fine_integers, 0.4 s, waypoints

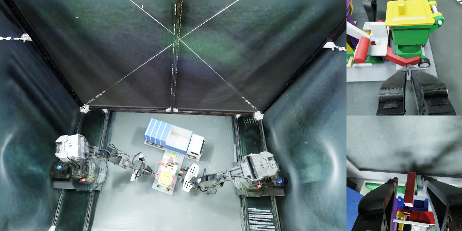R 17 -70 27, 35 39 -85, -90 40 -19, 33. L -2 92 73, -24 -87 -43, -96 27 0, 0. Camera -218 11 1257, 44 -2 -90, 3 -100 3
1677,-6991,2702,-14749,21374,1690,3322,-202,9233,7311,12792,-16806,8063,0

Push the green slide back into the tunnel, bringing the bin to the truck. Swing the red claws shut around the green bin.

745,-6464,3014,-14757,21333,1697,2200,-203,9210,7307,12792,-16807,8061,0
